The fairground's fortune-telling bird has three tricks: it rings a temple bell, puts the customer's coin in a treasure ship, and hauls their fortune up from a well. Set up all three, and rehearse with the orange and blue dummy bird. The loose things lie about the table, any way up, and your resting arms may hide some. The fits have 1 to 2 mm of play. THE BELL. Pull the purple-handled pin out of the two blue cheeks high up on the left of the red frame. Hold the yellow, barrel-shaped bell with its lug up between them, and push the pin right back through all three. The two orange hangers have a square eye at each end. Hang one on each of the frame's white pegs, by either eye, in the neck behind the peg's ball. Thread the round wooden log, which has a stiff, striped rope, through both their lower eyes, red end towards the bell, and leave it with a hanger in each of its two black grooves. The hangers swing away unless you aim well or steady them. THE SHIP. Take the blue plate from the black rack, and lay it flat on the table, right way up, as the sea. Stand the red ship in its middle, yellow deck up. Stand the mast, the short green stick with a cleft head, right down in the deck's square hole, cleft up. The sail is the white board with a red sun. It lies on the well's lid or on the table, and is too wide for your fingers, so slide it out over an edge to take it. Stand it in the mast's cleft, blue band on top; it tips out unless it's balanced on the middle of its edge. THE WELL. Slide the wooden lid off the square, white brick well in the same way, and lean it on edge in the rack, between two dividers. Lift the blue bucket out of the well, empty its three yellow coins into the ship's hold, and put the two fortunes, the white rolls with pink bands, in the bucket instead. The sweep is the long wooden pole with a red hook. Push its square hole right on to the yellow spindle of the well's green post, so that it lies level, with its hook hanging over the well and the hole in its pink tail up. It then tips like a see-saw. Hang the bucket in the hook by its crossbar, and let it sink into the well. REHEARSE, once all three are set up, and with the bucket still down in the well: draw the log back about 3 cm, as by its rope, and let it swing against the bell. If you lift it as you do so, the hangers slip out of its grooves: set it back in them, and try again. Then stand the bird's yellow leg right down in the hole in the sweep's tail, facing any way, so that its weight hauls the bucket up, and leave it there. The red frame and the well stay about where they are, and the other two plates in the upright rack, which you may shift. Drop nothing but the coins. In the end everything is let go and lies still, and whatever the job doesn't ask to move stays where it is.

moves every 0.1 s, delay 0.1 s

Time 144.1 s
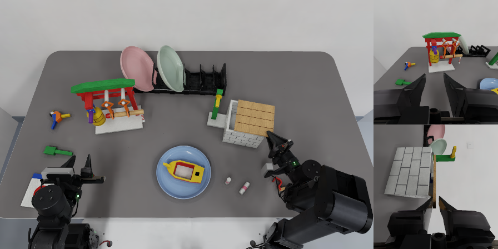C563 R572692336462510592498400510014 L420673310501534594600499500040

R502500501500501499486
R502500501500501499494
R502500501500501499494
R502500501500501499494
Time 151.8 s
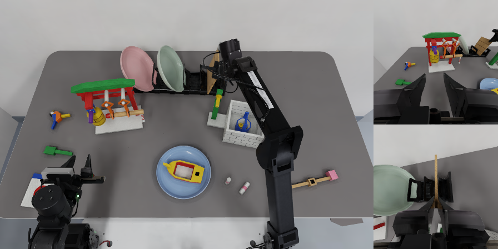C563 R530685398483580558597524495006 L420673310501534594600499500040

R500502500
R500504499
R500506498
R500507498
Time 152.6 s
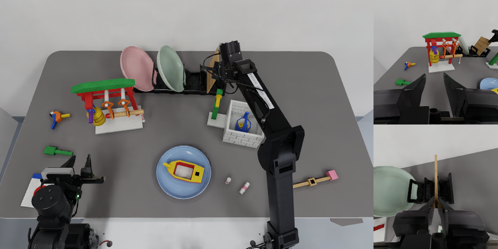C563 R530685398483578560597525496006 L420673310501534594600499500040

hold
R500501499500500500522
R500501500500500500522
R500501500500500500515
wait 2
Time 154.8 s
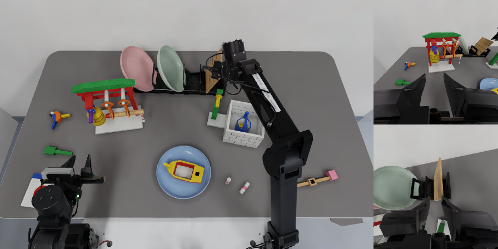C563 R531679393482578560597525496026 L420673310501534594600499500040

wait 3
R500492493499499501515
R500484487499499502515
R500472476499498504508
R500466469499497505500
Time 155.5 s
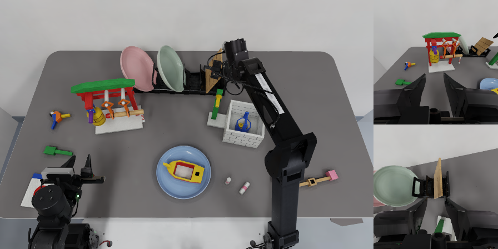C563 R532675390482578559597526496041 L420673310501534594600499500040

R503466459498497504500
R505469453497498504500
R509483456495500501500
R511495462494502499500
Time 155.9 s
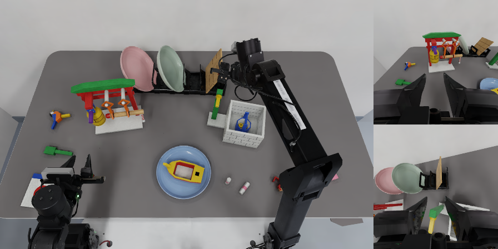C563 R534662374477578557595530498041 L420673310501534594600499500040

R513504465493503498500
R516508467493504496500
R518510468494504495500
R519513469493505494500
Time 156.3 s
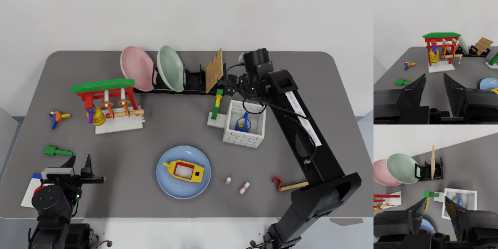C563 R540663360482584551596526492041 L420673310501534594600499500040

R513509480496503496500
R513514482495503496500
R515520480494504494500
R518524477493505493500
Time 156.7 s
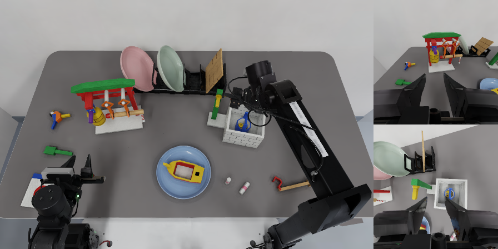C563 R545668351489588545597519487041 L420673310501534594600499500040

R512514486496504496500
R509515491496503496500
R508519493496502496500
R508521493495502496500
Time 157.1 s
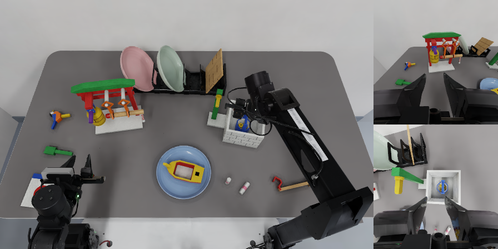C563 R550676345497592539598511482041 L420673310501534594600499500040

R507516495497502497500
R506512497498502497500
R505509499498502498500
R504508500
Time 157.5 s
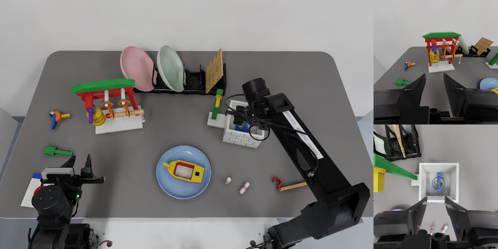C563 R552682343502594534598506480041 L420673310501534594600499500040

R504509499499501498500
R503507500
R503506500499501498500
R502508500
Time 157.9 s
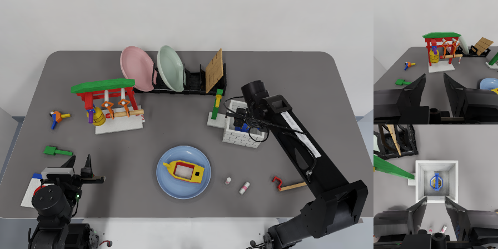C563 R553685342504594533598503479041 L420673310501534594600499500040

R502507500
R501503500
hold
hold
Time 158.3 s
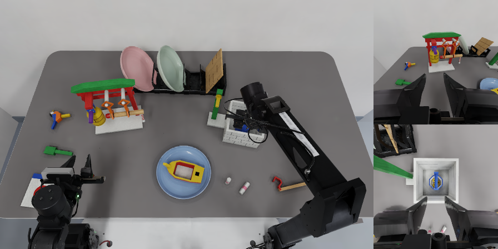C563 R553687342505595532598502478041 L420673310501534594600499500040

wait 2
R502505503
R502510505
R503517508
R502518508
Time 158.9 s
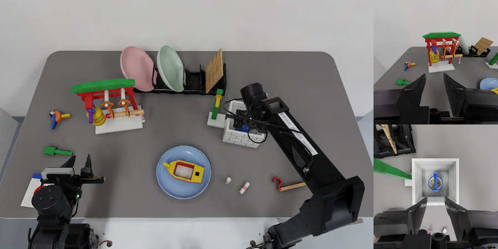C563 R554689343505595532597502478041 L420673310501534594600499500040

R502515507
R500512506
R500511505
R500510504
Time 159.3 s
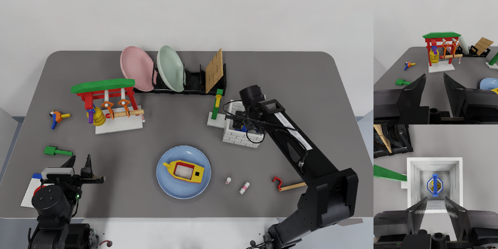C563 R554695345506594532597502477041 L420673310501534594600499500040

R500508504
R500507503
R500507503
R500508503
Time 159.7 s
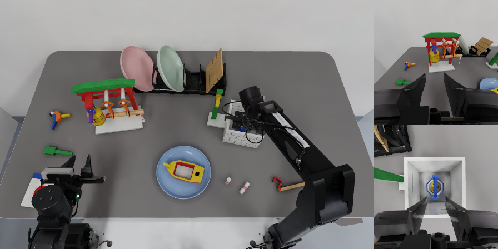C563 R555698347506594532597502477041 L420673310501534594600499500040

R499507502
R499504501
R499502501
R499501500499500500460
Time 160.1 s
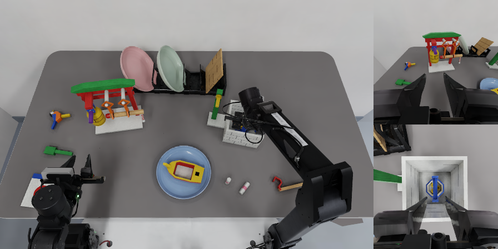C563 R555699347506594533597502477041 L420673310501534594600499500040

R498501500499500500460
R499501500499500500474
R499500500499500500487
R499500500500500500487
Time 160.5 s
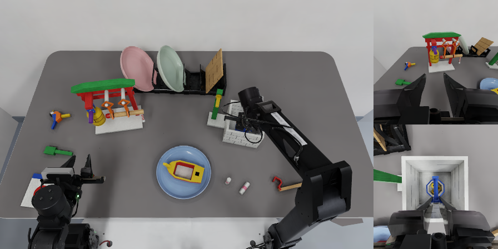C563 R555700347506595532597501477014 L420673310501534594600499500040

R499500499500500500487
R499500500
R499500500
R500501500
hold
R500497500 L507500498500505500500
R500493500 L514500496500509499500
R500487500 L526501492499517498500
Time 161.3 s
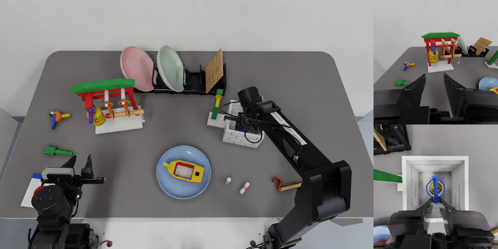C563 R555699347506595532597501477014 L421673309504534594600499497040

R500482500 L534501489498522498500
R500479500 L542500486498527498500
R500478499 L546499483499530498500
R500476497 L548499482499531497500
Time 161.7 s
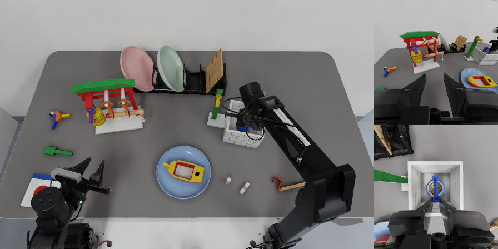C563 R554693348506595532597501477014 L434674306531535588595496469040

R500474495 L547500482499531497500
R500472494 L546499483500531497500
R499472492 L546498483501531497500
R498473488499497500490 L547499483501531496500
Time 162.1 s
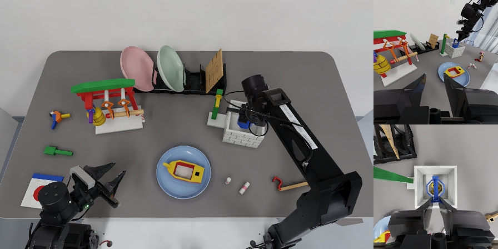C563 R554683346506595532597502477014 L452674301564535568575491434040

R497474485499495500490 L546499484501531495500
R493477479500491500490 L545498484501530495500
R490480475500487500490 L545496483502530494500
R488485470499482500490 L545495482502530493500
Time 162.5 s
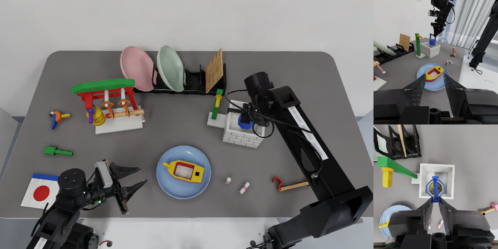C563 R552674340503594533599503485014 L470675296588531537543486411040

R488489468499480500490 L545495482502530493500
R488492467499478500490 L543494483502528493500
R488493468498478500490 L541494484502527493500
R487497469497476499490 L534496487502521494500
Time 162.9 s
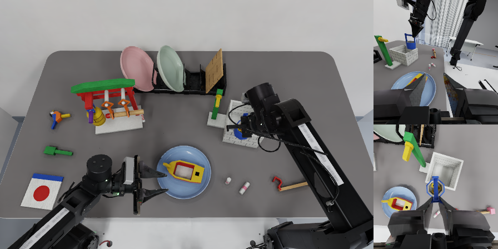C563 R548669328494595531600503509014 L488675290597524501506484402040

R486500468495474499490 L529498489501516495500
R483502466494472499490 L520498492501509496500
R481503464493470499490 L513499495501505498500
R479505461493468500490 L506499498
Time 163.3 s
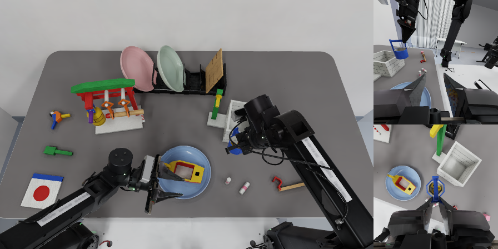C563 R542670315487597522591503541014 L498675287597520484487485402040

R478505460493468501490 L502500500
R477505459494467502490
R476505459494467502490
R475505460495467502490
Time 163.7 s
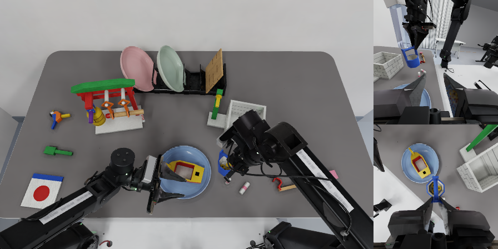C563 R534672300481598507567508573014 L499674287597519483486485402040

R475506462495467502490
R476506467495470502490
R477505472496472501490
R482504479496478501490
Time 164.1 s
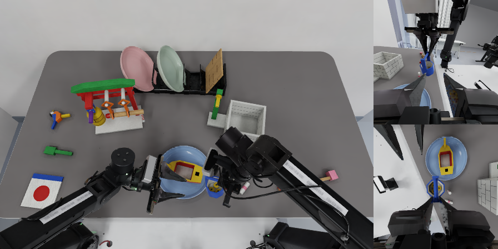C563 R526674287480598493533513593014 L499674287597519483486485402040

R486503484497483501490
R492500491498490501490
R497498495499496501490
R499497497
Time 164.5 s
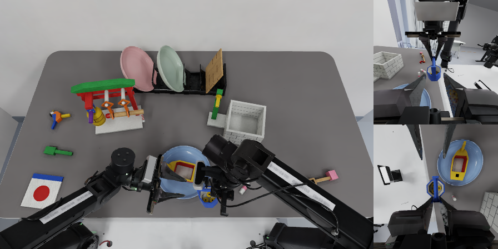C563 R521676282483598487516516597014 L499675287597520483486485402040

R500498497
R500498498
R500498498
R500498498
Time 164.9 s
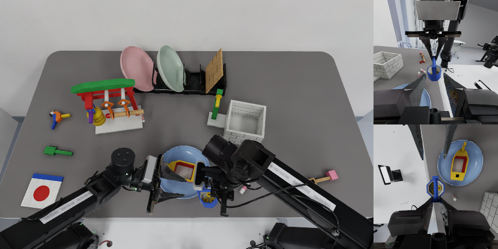C563 R521676282483598487516516598014 L499675287597520483486485402040

R499499499
R500499499
hold
hold
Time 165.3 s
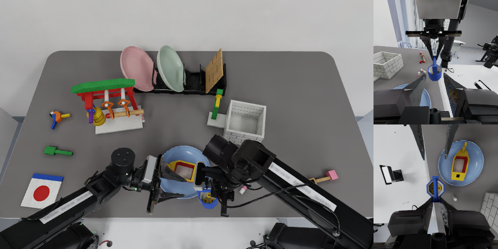C563 R521675281482597486515516597014 L499675287597520483486485402040

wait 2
L505501499500499499500
L509502499
L514502499
L515503499499498499500
L513501500
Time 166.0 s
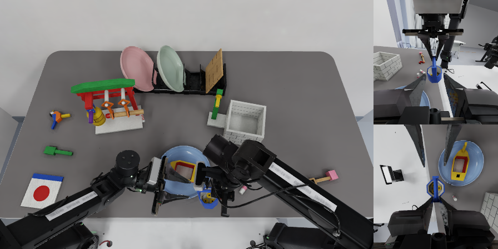C563 R521675281482597486515516597014 L503676286597519483486485402040

L510500501
L508500501
L508499501
L508500500
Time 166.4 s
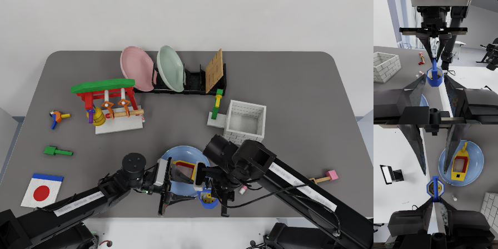C563 R521675281482597486515516597014 L507676286597518483486485402040

L505500501
L505499501
L507499501
L505500501
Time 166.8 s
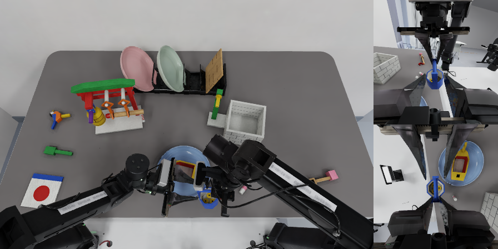C563 R521675281482597486515516597014 L509677285597518484486485402040

L502500501
L500499501500499499460
L500499501500499499460
L500500501499499500476
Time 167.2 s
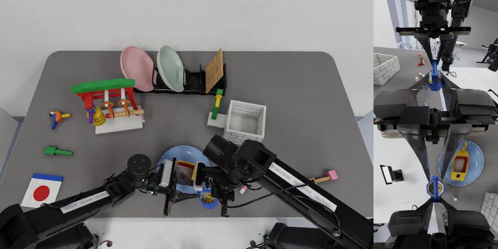C563 R521675281482597486515516597014 L510677285597518484486485402019

L500500501499499500487
L500500501500499500487
L500500501500499500487
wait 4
R499500500500500500522
R499500500500500500522
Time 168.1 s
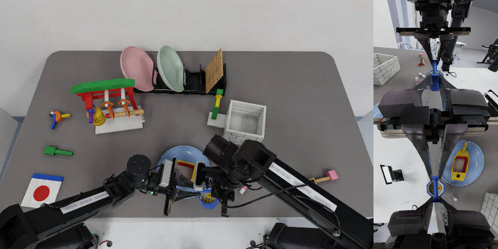C563 R521675281482597486515516597016 L510677285597518484487485402014

R500500500500500500516
hold
hold
hold
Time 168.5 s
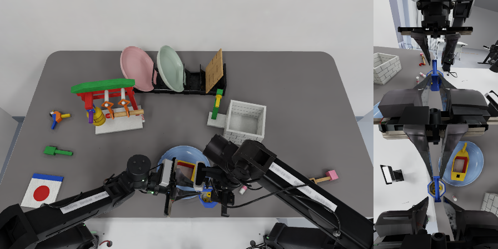C563 R521675281482597486515516598034 L510677286597518485488485402014

hold
R501496501
R502491501
R504482502
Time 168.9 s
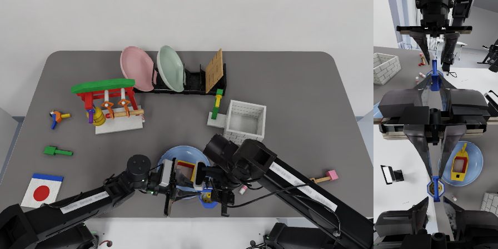C563 R521674282481597487515516597034 L510677286597518485487485402014

R507476502
R507477502
R507480500
R505489499
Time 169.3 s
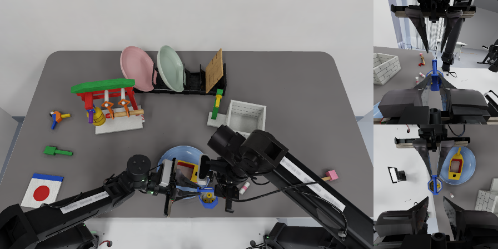C563 R523665283481597487516516597034 L510677286597518485487485402014

R503497499
hold
hold
hold
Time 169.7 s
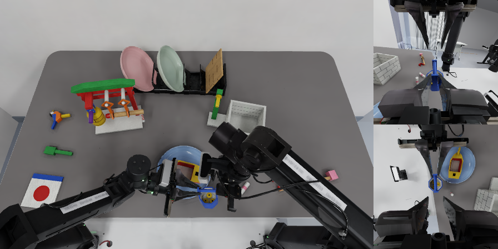C563 R523664283482597487516516597034 L510677286597518485487485402014

hold
R505501502502503502505 L499501502496497501490
R510502504505507504505 L499501504492495503490
R516503509510513506500 L498502509486491505490
R519504514513518507500 L497503511481488507490
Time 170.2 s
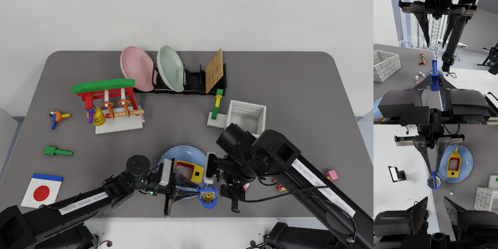C563 R526664283477597491520514597039 L510677286597519487491479403014

R524505519516523508500 L496503514477484508490
R526505521517525509500 L495504515475482509490
R526504521518526510500 L494505515474481509490
R526503521518526511500 L493507515474481508490
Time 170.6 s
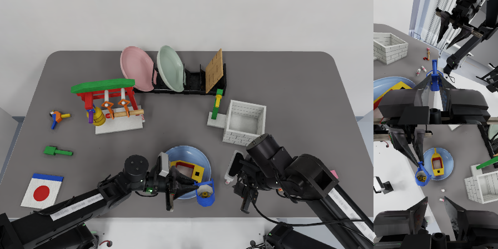C563 R536667288467593517546500589039 L507678290597525499512453413014

R527502521518526511500 L493507515474480508490
R528501521519526511500 L492506515474480507490
R528501521520526511500 L492506514475479506490
R528501521520525511500 L492507514475479506490
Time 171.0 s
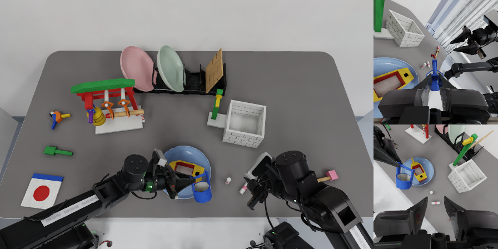C563 R547669294465581547573492568039 L504681295593535512535430437014

R529501521520525511500 L492506515476478505490
R529501521520525511500 L491506515476477505490
R530500520521525511500 L491506514477476504490
R531499520521526512500 L491506514477476503490
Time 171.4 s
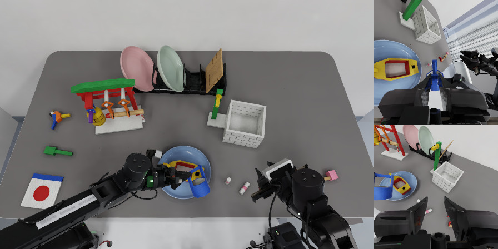C563 R557673300474564573591491540039 L501683299586546524551419472014

R529497518520524511500 L491506513478475502490
R527496516519522511500 L491507513478475502490
R523495513516517509500 L491508513479474502490
R518494510513514507500 L491509513479473501490
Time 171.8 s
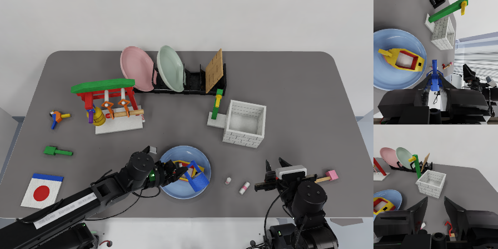C563 R567676306489544589599499513039 L498686302576556533555418511014

R510493506509508504500 L491510511481474501490
R506493503505505502500 L491511510483475501490
R504494502503502501500 L493511508487480500490
R503495501503502500500 L494512507491484500490
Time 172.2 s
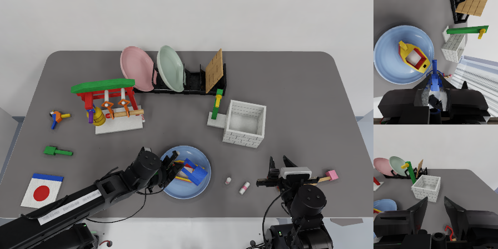C563 R569675308495538592600503505039 L495689305565565540547424545014

R502495501503501500500 L496510505495490500490
R502495501503502500500 L497510504497494501490
R502496501 L498505503499496501490
R502498501 L498502503
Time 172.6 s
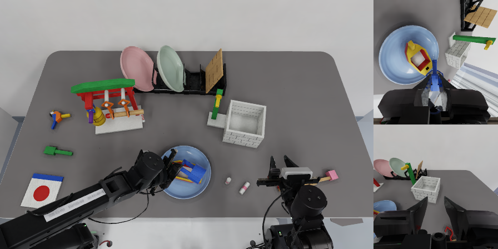C563 R570674308495536593600503504039 L495693305561568542542428555014

L498500503
L498501503
L498501503
L498500502
